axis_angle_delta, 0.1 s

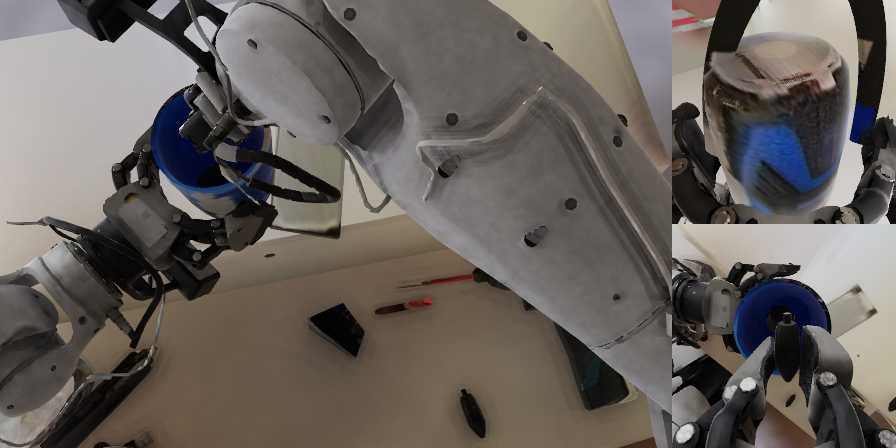R 501 151 397, 25 43 -87, 86 -50 0, 19. L 511 157 289, 76 -65 7, 65 76 0, 116. Camera 210 25 950, 35 4 -94, 11 -99 0

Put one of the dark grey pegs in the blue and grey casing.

right position: -0.6 1.3 -1.4; rotation: -0.20 -0.41 0.89 0.4; gripper: 0.2
left rotation: 0.28 0.15 -0.95 0.1; gripper: 7.7
